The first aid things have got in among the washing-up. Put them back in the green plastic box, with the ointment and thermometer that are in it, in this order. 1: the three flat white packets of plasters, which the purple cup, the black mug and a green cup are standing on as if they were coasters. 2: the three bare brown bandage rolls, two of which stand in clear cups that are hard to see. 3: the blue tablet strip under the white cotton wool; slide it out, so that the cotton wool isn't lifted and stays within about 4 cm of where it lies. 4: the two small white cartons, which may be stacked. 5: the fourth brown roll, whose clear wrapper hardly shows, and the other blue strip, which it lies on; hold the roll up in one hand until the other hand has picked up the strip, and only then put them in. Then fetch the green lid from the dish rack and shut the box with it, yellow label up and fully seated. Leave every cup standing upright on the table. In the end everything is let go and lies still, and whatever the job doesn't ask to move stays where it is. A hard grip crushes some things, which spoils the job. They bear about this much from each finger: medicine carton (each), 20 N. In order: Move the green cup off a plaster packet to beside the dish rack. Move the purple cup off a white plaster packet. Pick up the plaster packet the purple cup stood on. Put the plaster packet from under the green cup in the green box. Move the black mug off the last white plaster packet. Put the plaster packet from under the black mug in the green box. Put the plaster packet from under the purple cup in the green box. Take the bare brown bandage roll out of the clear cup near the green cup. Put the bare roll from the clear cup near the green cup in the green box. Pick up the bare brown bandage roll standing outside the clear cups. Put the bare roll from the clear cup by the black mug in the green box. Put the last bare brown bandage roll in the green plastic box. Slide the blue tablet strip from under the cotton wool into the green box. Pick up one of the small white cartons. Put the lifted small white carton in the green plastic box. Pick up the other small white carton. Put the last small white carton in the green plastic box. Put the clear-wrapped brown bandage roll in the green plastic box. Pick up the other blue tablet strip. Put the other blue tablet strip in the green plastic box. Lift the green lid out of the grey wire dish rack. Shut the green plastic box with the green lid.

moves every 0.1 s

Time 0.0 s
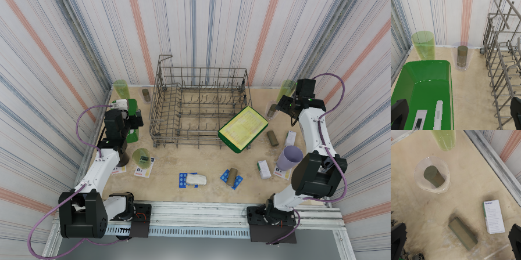C557 R607683391525580555584510447091 L427680389496538592600498505091

R498505490496500501460 L502506487496503501460
R496509480493499502460 L505512475491506501460
R494516466488499504468 L508516463487509502468
R492519455485498505488 L509515458486511503488
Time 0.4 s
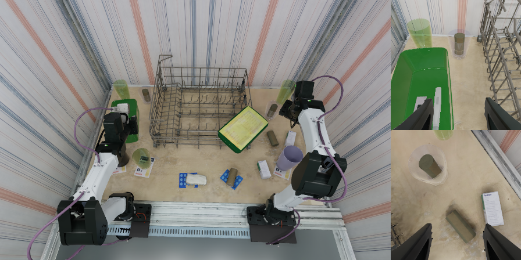C557 R606687387523584549584508447043 L428683382500546589600499501043

R491514453486498505494 L509517460485511503494
R491510450486498505500 L510523462483511503500
R492511449486498505500 L510525462482511503500
R493513449485498505500 L510522464483511503500
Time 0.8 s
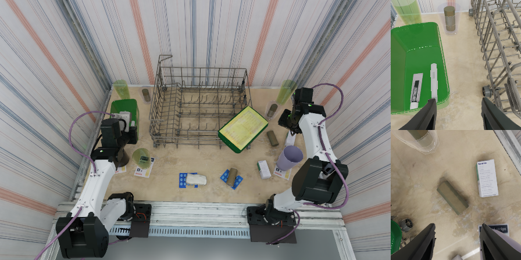C557 R603692375518591538585506447040 L430689372506559581600501492041

R493514451485498505500 L512522462485511502500
R493514454486498504500 L515522460487510502500
R492514455486498504500 L517524458488510502500
R494510464489498503500 L514521466490508501500
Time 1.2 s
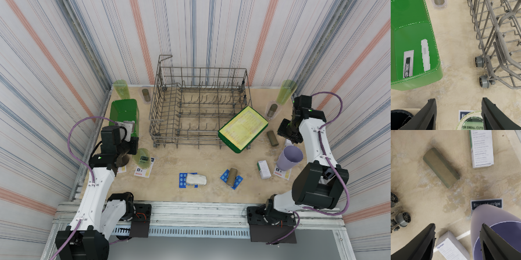C557 R600697364513596526585503447040 L433695361510568573599502484041

R495510466489498504500 L518523470488509501500
R495511467490498504500 L521524474487509501500
R495512466489499504500 L523525474487510502500
R495508470491499503500 L515520478490507502500
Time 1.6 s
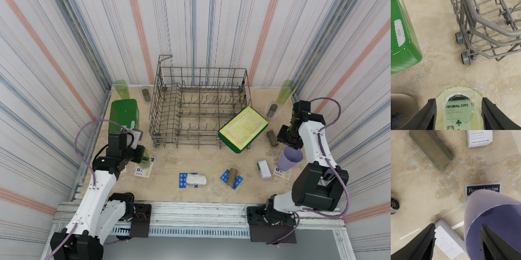C557 R600701359511598519585501448040 L439701355516575564597501474041

R496502477494499502500 L510517483491504502500
R498499483496499501500 L508514488493502502500
R498497485497499501500 L509512490494502502500
R499497486 L507512491494500502500
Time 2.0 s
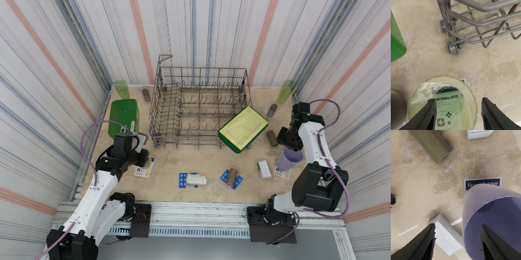C557 R599703357510598516586500448040 L444705351520580557594500467041

R499497486 L504510492495499502500
R499497486 L502510493495499502500
R498497486 L502511493494499502500
R498497486 L502511493494499502500
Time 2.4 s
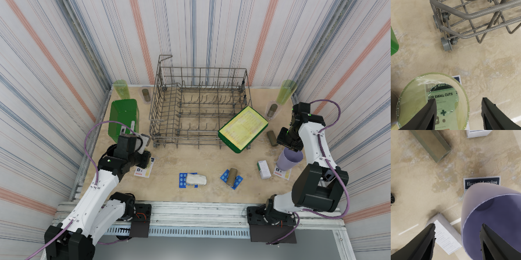C557 R599703356509598516586500448040 L446707349520581555594500466041

R498497488 L502510493495499502500
R499498491 L500507495496499502500
R499499491 L498505496497498501500
R499499492 L497504497498498501500
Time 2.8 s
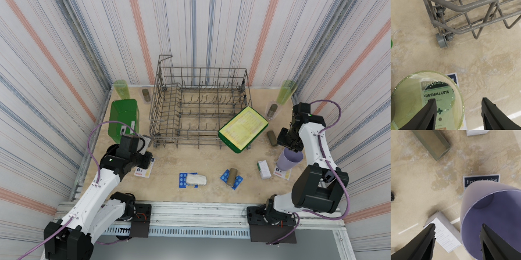C557 R599702355509598516586500449040 L447709349520583552594500465041

R499499492 L497503497498498501500
R499499492 L497503497498498501500
R499499492 L497503497498498501500
R499499492 L497503497
R499499493 L497503497
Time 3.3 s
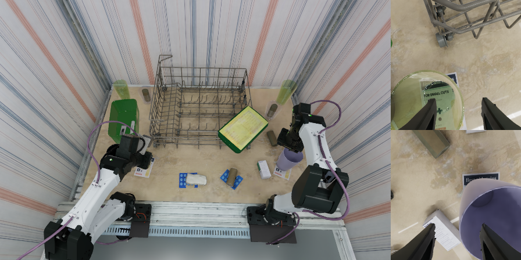C557 R599702354509599515586500449040 L447709349520583552594500465041

R500499495 L497503497498498501500
R500499497 L497503497498498501500
L497503497
L497503497
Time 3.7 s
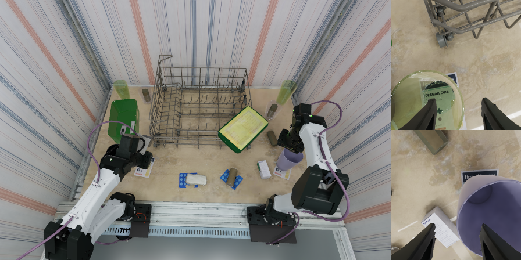C557 R599702353509599514586500449040 L447709349520583552594500465041

L497503497
L497503497
L498502497
L499502498
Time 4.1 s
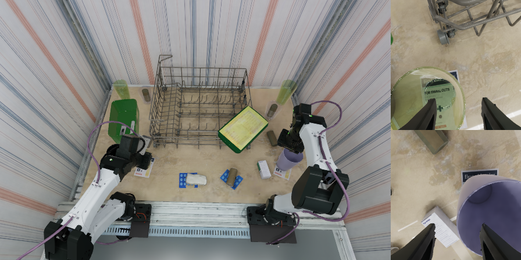C557 R599702353509599514586500449040 L446709348519584551594500466041

hold
hold
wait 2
R501507502 L503506500
R502513503 L506512500
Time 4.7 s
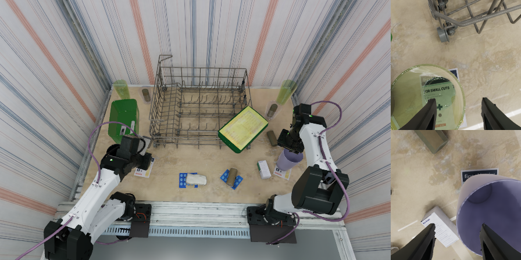C557 R599703352508599513586499449040 L446711347518585550594500466041

R502519503 L506518501
R502522506 L504518506
R502520509503500499500 L502513510505499499500
R502518511504500499500 L502509511506499499500
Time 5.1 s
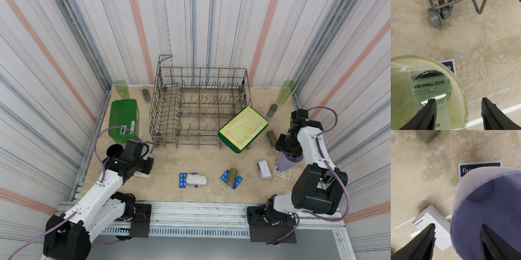C557 R598709350508599510586499449040 L447719345517586547594500466041

R502511512504500499500 L503503510505500499500
R502506511504500499500 L503498510505500499500
R502503510503500499460 L503495510505500498460
R502503509502500500460 L503495509504500498460
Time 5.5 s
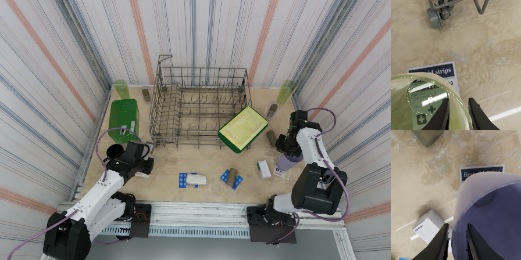C557 R598710351508599512586500449010 L447720346517586549594501466014

R501503507502500500483 L502496507503500499483
R501503506 L503496506503500498490
R501503506 L503496506503501498490
R502503507 L503496506503501498490
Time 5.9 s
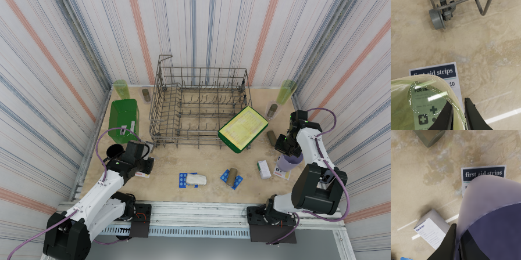C557 R598710352507599512586500449004 L447720346516586549594501467011

R502503507 L503496506503501498490
R502503506 L504496506503501498490
R501503505 L504496506503501498490
R501503505 L503496506503501498490
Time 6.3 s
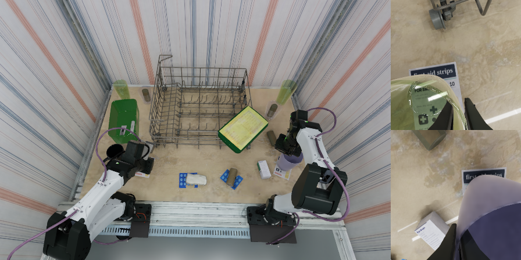C557 R599710352508599514586500449004 L447720346516586549594501467011

R501492503 L504483506503501498490
R501480502 L506469506503501498490
R509474496 L520465505503503498490
R516470491 L534466505503506498491
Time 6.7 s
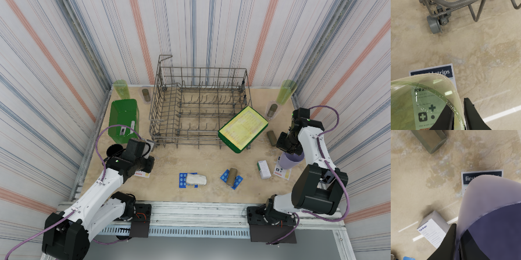C557 R600707353508599514585501448004 L450715346518586548593501464009

R518474485 L536473504503506498491
R519480478 L536480505502504499491
R521484476 L537484507503503499491
R525488474501497499497 L543485508504504498491
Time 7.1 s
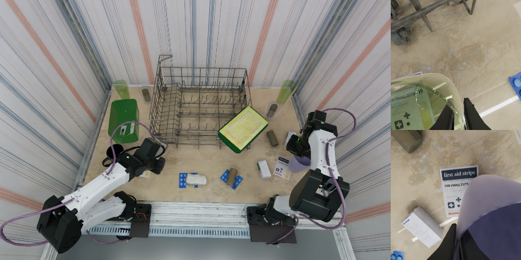C557 R608702346509599514584500446004 L462714343521588542589501454009

R516492480500496499497 L532483511506502497491
R514497479499495500497 L535480516507501495491
R516500476498495501497 L541478518508502495491
R522500471498497501497 L551478517508505494491
